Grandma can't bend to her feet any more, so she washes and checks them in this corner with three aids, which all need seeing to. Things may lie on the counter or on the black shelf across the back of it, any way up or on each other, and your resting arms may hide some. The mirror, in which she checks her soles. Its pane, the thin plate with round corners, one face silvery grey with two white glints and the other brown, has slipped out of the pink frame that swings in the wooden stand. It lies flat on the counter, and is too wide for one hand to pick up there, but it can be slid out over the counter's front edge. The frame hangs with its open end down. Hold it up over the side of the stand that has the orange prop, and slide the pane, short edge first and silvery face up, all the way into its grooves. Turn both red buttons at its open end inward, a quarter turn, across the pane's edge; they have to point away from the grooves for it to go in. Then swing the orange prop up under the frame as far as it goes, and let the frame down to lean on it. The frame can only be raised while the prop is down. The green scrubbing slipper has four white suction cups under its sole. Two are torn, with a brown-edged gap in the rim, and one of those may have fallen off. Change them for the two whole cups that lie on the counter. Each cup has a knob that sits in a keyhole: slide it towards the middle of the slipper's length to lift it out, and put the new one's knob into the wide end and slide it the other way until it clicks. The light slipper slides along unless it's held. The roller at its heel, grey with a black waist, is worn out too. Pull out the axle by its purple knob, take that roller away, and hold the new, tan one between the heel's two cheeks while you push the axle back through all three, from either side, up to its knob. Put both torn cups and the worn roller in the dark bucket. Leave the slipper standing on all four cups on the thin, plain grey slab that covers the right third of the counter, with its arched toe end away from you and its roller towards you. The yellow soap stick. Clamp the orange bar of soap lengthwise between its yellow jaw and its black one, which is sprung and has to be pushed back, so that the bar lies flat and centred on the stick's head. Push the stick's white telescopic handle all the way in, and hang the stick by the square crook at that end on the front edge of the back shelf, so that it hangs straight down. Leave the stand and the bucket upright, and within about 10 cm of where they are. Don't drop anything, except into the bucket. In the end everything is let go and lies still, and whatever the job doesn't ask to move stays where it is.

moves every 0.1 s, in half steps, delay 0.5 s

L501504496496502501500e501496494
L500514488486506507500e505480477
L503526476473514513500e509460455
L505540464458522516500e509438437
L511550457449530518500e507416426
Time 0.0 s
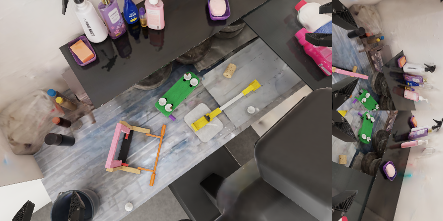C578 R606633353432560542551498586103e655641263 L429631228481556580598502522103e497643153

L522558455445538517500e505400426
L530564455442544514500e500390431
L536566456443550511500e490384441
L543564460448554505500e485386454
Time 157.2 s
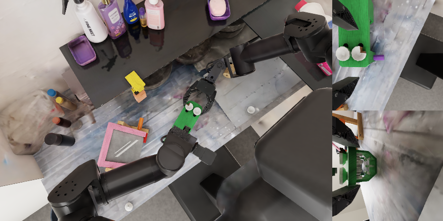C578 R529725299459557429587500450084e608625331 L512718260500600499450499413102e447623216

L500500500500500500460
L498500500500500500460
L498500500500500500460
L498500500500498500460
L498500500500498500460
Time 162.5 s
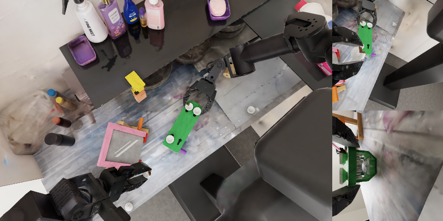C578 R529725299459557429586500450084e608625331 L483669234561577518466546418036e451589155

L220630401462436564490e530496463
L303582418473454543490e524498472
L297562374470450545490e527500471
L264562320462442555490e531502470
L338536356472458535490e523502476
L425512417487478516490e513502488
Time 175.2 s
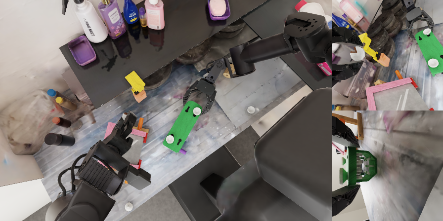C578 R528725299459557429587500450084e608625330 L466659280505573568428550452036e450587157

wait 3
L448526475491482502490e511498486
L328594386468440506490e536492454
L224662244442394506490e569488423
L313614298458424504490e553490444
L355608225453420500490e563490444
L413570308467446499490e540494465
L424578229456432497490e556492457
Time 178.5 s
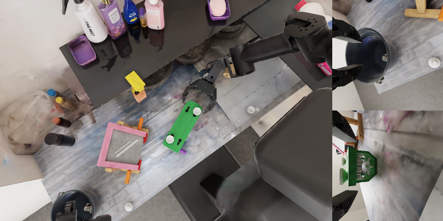C578 R528725299459557429586500450103e608624331 L411696194466594497509500400054e471584137

R498480502 L499482494
L499500496
hold
hold
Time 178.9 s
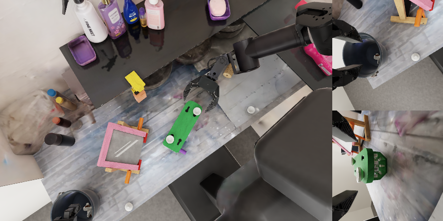C578 R529714299459557429586500449103e613618334 L422683194482598498501499400054e475580135

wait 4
L503506496e500502500
L511526494498498498500e500510498
L525552489499498496500e503522496
L539574490501500494500e503532496
L553590491502500490500e503540496
L567598493500502490500e502544498
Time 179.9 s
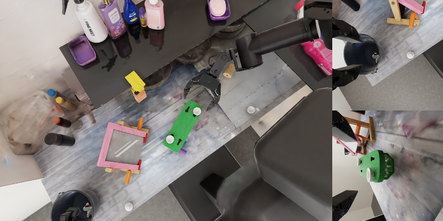C578 R529710299459557429586500450103e616614335 L423679193485599498499498400054e476579135

L574602499502504490500e502548498
L583600505504506489500e504548501
L586592508504506489500e504546503
L580578510502508490500e502540502
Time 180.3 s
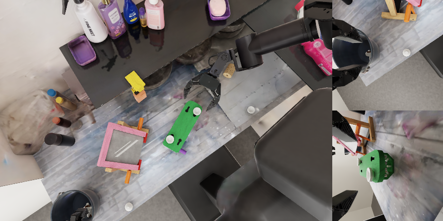C578 R529710299459557429586500450103e616614335 L429690190488599497500497400054e477583134

L571564513504508493500e501534504
L554546513503506495500e502526502
L535526509e502516502
L512510509e500508502
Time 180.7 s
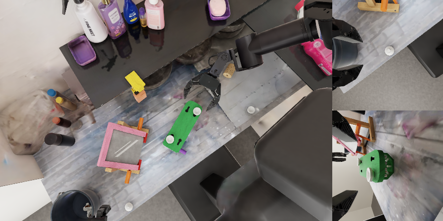C578 R529710299459557429586500450103e616614335 L444710188495600498497498400054e478591134

L501502506
L499500506
L499500506
L499500504
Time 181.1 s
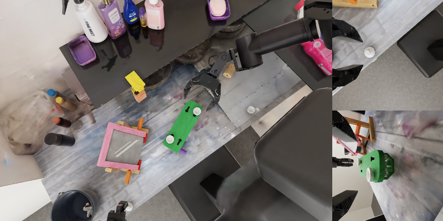C578 R529710299459557429586500450103e616614335 L456722189500600499492499400054e478597134

hold
hold
hold
hold
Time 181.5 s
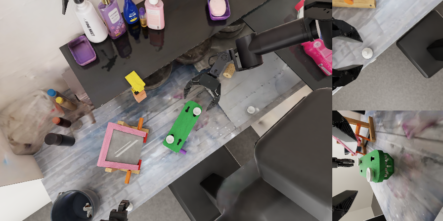C578 R529710299459557429586500450103e616614335 L457723189500600499492499400054e478598135

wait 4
L502514502e495506505
L503546505502500498500e478520516
L502568498e466528526
L497558493498502502500e468524524
L496528497e483512513
L498506502
hold
hold
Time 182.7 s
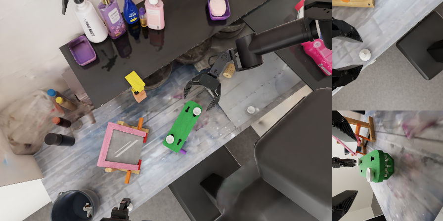C578 R529710299459557429586500450103e616614335 L458728190500600501492501400054e476600136

hold
hold
L500500498500500500460
L500500498500500498460
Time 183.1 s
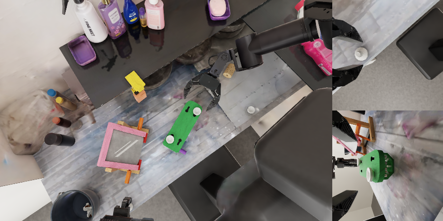C578 R529710299459557429586500450103e616614335 L457734190500600500491500400054e472603139

L500500500500500500460
L500500500500500500472
L502500500500500500484
L502500500500500500488
L502500500500500500488
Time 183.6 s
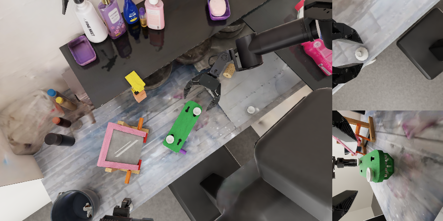C578 R529710299459557429586500450103e616614335 L457734190500600500491500400027e472603139

L502500500500500500488
L502490500
L502478500
L502454498
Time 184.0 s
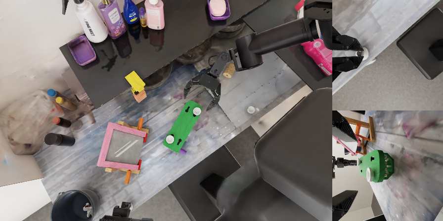C578 R529710299459557429586500450103e616614335 L457734190500600500491500400012e472603139

L504436499
L503458496
L503486496
L503500496
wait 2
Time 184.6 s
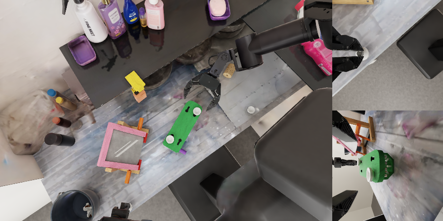C578 R529710299459557429586500450103e616614335 L457727190500600500491500400012e475600137

L520502512506498493490e507506497
L572506548523492476490e522522494
L631500605548484455490e541544490
L674470665570476439490e555568493
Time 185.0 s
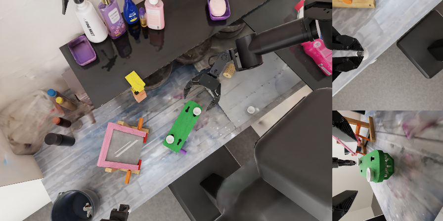C578 R529710299459557429586500450103e616614335 L457724190499600500491500400012e477599135

L681416720588470431490e563588503
L662350744601468425490e566602516
L618298735605468426490e561606529
L566280692595468434490e551598539
L528306632579476447490e537578538
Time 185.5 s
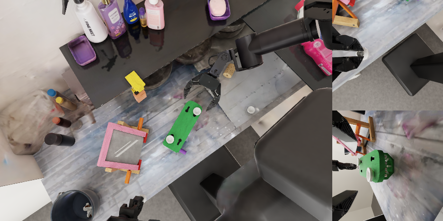C578 R529710299459557429586500450103e616614335 L477723205522594525501525403012e482604134

L508374571550486467490e521552529
L498452530519494488490e509524514
L496490507
hold
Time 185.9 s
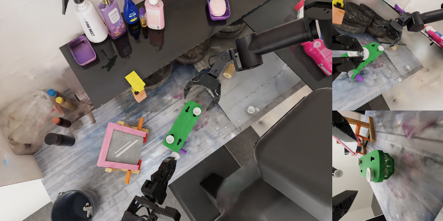C578 R529710299459557429586500450103e616614335 L507690249547535581546569444012e494622137

hold
hold
R488478477491498504500e496504499
R463420425468492518500e487516495
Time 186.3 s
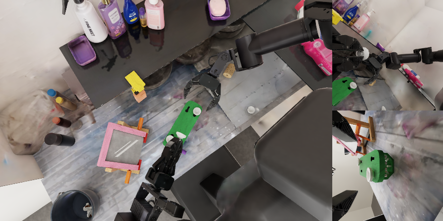C578 R529710299459557429586500450103e615614335 L510668263543500590564571470012e498631142

R438350377443486537500e478530489
R436314374435486548500e472540486
R454324409444488545500e475536484
R474382450463494531500e484526488
R490450481485498513500e493512494
R499492496
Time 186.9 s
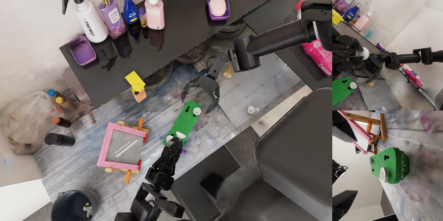C578 R524698290457541420588500453103e614616335 L510669263542500591564571470012e498631142

hold
hold
hold
R492498482e494504499
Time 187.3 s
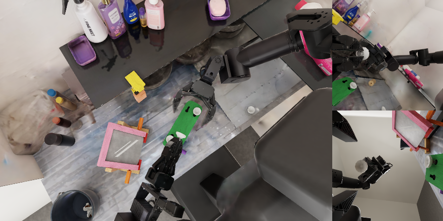C578 R515669274457501410590508458103e610622332 L510669263542500591564571470012e498631142

R474498448e482508498
R471494435e476508497
R486494460e484506497
R500500490
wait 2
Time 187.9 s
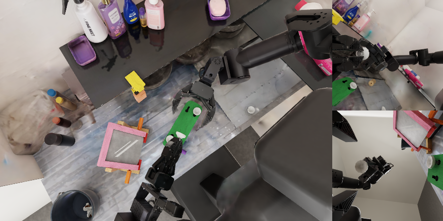C578 R513668271457501410590509457103e609622332 L510668263542500591564571470012e498631142

hold
R502502500500500500460
R500500500500500500460
R500500500500500500460
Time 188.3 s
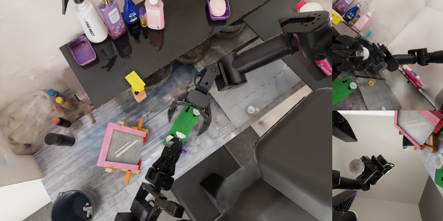C578 R511667265458500409590509458103e606623332 L510668263542500591564571470012e498631142

R500500500500500500460
R500500500500500500460
R500500500500500500460
R500500500500500500460
R500500500500500500464
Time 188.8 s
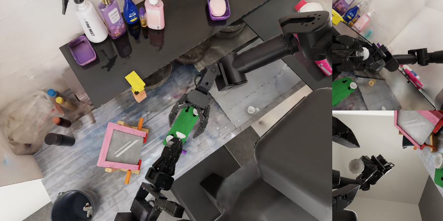C578 R511668265458500409590509458075e606623332 L510668263542500591564571470012e498631142

R500500500500500500464
R500500500500500500464
hold
hold
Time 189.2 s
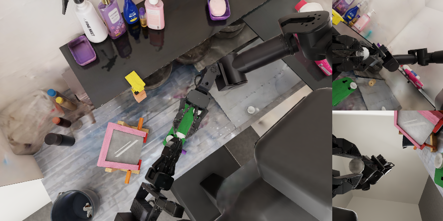C578 R511668265458500409590509458036e606623332 L509668263542500591564571470012e498631142

hold
hold
L500500500500500500525
L500500500500500500525
L500500500500500500522
L500500500500500500509
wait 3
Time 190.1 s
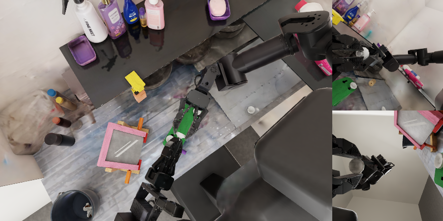C578 R511668265458500409590509458036e606623332 L509668263542500591564571470020e498631142

hold
L496500491
L492500480
L487502475
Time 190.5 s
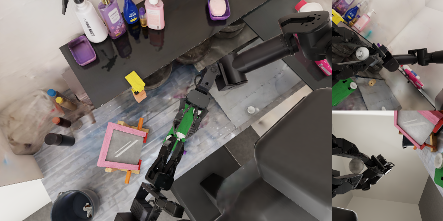C578 R511668265458500409590509458036e606623332 L509668263542500591564571470035e498631142

L487504475
L488504477
L490502480
L493502486
L489478475500500500540
L481452461500500500540
